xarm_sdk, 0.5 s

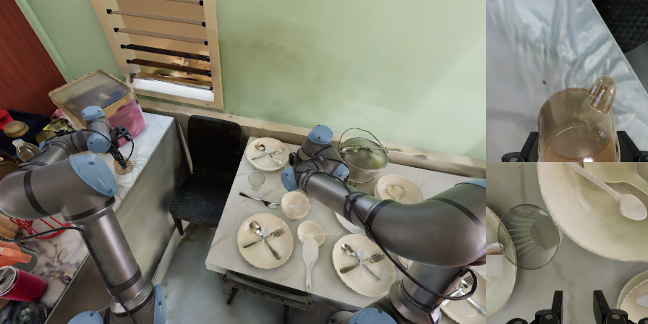R 596 -275 83, 18 9 -98, -88 -43 -20, 31. L 699 553 39, 0 0 -100, -74 -68 0, 71. Camera -42 -29 953, 63 -1 -78, -1 -100 1
right.set_servo_cartesian([596.3, -274.6, 83.1, -168.7, 0.0, -63.9])
right.set_gripper_position(299)
left.set_servo_cartesian([699.4, 553.0, 39.1, 179.8, 0.0, -47.5])
left.set_gripper_position(694)

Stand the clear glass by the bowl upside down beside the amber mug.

right.set_servo_cartesian([629.3, -285.6, 59.5, -168.9, 0.1, -84.8])
right.set_gripper_position(295)
left.set_servo_cartesian([699.4, 553.0, 42.9, 180.2, -0.3, -47.5])
left.set_gripper_position(850)
